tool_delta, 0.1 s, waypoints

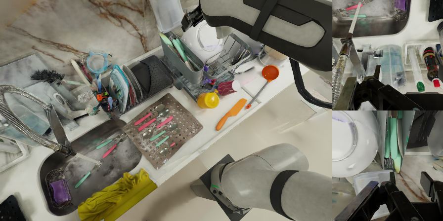R 83 366 516, -35 84 41, -78 -2 -62, 45. L -450 420 -57, -29 88 38, -83 -3 -56, 87. Camera 1014, 0 90 44, 100 0 0

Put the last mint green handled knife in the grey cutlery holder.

R508503498501500500499 L500500500500500500501
